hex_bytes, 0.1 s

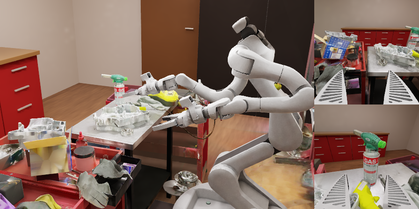R -175 670 2039, -75 38 54, 58 0 81, 105. L 12 650 1507, -86 37 35, 37 -1 93, 119. Camera 797, 0 34 94, 100 0 0

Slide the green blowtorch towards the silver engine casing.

80E7F08247F77FD7FC1D880080080080080080002C
